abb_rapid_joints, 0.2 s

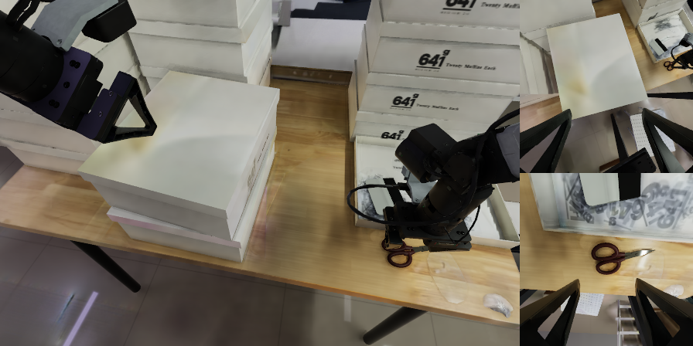R joints 24 109 52 -32 0 27, 269 -189 66, 1 1 -100, -5 -100 -1, 77. L joints -4 70 74 -65 12 21, 283 255 350, 46 -24 -85, -47 -88 0, 98. Camera 25 63 553, 64 6 -77, 6 -100 -3
T_ROB_R: MoveAbsJ [24.1,109.5,52.1,-31.6,-0.2,26.8], vmax, fine, tool0;
T_ROB_R: g_MoveTo 77.1;
T_ROB_L: MoveAbsJ [-3.7,69.8,74.1,-64.9,12.2,20.9], vmax, fine, tool0;
T_ROB_L: g_MoveTo 97.7;

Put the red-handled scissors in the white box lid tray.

T_ROB_R: MoveAbsJ [24.7,110.4,51.5,-31.7,0.1,27.1], vmax, fine, tool0;
T_ROB_R: g_MoveTo 76.8;
